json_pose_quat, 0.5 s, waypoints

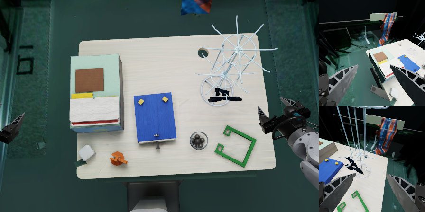R 346 -399 298, 77 18 -61, 30 -95 10, 74. L 345 386 357, 72 -34 -60, -40 -91 4, 78. Camera 149 -38 1163, 23 -1 -97, -5 -100 0
{"right": {"position": [0.346, -0.399, 0.298], "rotation": [0.022, -0.885, -0.157, -0.438], "gripper": 0.074}, "left": {"position": [0.345, 0.386, 0.357], "rotation": [0.109, 0.877, -0.177, 0.434], "gripper": 0.078}}

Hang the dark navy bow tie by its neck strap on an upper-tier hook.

{"right": {"position": [0.354, -0.267, 0.210], "rotation": [-0.089, -0.764, -0.014, -0.639], "gripper": 0.069}}
